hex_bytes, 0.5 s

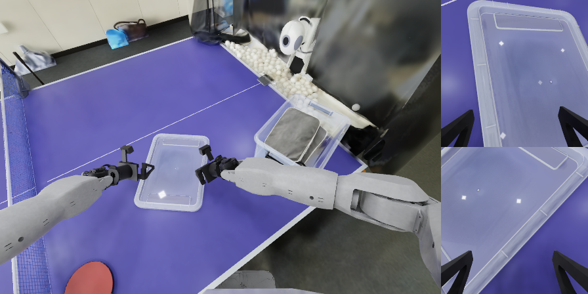R -65 778 392, -49 78 39, 76 16 63, 90. L -337 778 404, 41 70 59, 91 -30 -28, 90. Base. Head 0 56. Camera 859, 0 84 55, 100 0 0

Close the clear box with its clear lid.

78C7AF88E81681E81501B7A37757E87B482285B01A800800800800800
